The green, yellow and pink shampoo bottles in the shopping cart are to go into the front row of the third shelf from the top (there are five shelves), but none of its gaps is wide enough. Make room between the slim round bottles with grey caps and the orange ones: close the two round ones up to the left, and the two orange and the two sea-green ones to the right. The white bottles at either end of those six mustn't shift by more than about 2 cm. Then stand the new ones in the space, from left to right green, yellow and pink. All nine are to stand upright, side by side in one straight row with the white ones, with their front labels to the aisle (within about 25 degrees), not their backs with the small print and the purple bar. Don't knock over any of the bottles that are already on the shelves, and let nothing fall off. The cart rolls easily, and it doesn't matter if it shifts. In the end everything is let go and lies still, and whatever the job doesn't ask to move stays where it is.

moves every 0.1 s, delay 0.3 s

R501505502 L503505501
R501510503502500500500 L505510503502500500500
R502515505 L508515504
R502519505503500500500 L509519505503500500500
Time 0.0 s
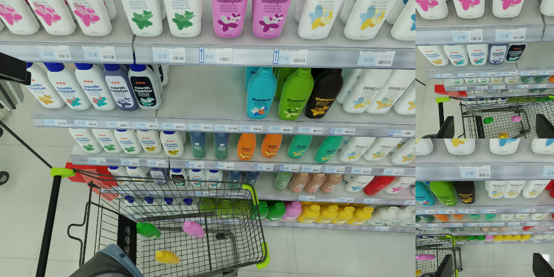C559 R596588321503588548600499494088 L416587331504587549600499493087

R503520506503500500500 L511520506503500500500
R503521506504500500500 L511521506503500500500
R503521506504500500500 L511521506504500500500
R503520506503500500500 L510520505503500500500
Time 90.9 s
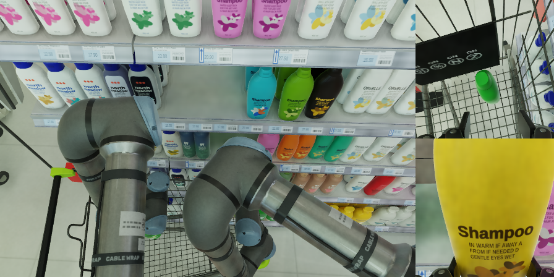C559 R528749373505537593600501494070 L428804337469595496507506600056

L496517495503497501500
L498508498
L499503499
hold
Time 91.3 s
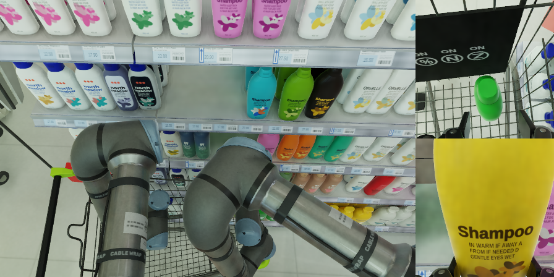C559 R528749373505537593600501494070 L424818334466594501498498600056

hold
hold
hold
R500499505 L497503499500499499514
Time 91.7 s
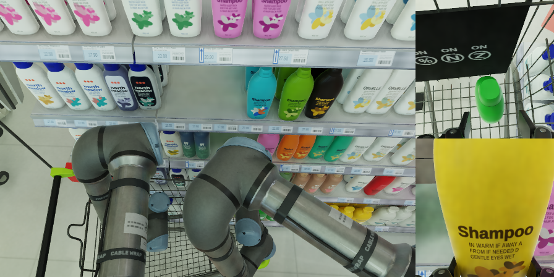C559 R528749373505537593600501494070 L424819333466594501498498600056

R501498510 L494507499500498499514
R501497516 L491511498500498498514
R501497519499499500490 L490515498500497498514
R501498521 L490517499500497498500
R501499522 L491519499500497498500
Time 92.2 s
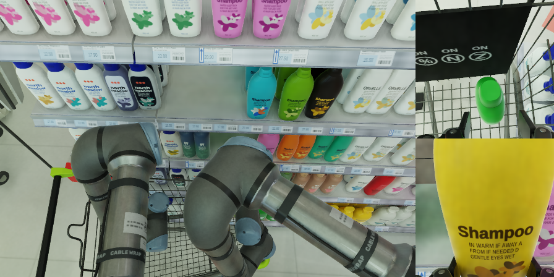C559 R528749374505537593600501494070 L423819333466594501497498600066

R501501523 L492520500
R501501523 L493520499
R501502523 L493521499
R501502523 L493521499
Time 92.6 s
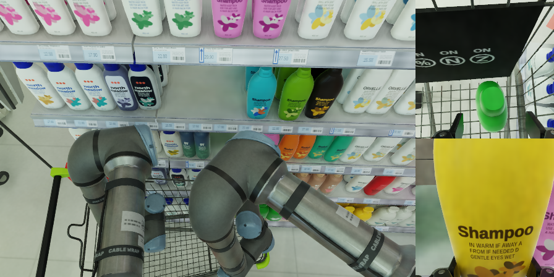C559 R529748379504538592600501495070 L421824333468595500494498600070

R501503523 L493521499
R502503523 L494521500
R502506522 L494520500
R501508521 L494520500
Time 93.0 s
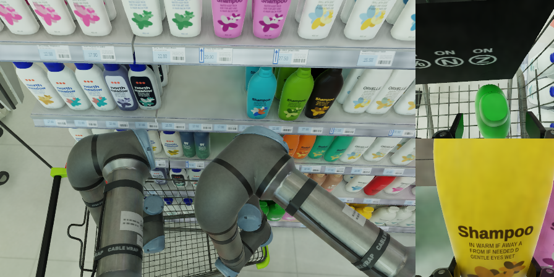C559 R529749385504538592600501495070 L419828333468595500493498600070

R501512517 L495516500500500500460
R502517513 L496513500500500500460
R502517509 L498508500500500500460
R502515505 L499505499
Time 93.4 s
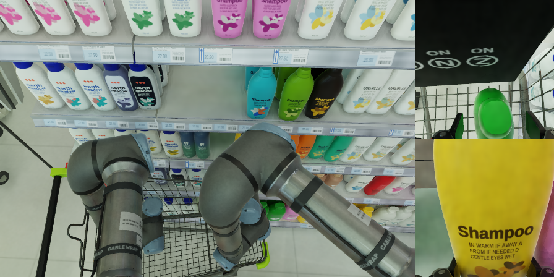C559 R529750390504538593600501495070 L417833333468595500493498600070

R501512502499500500514 L500503499499500500460
R501509501499500500507 L500502499499500500460
R501506500499500500507 L501496499499500499460
R501504500500500500507 L502490499499500499460
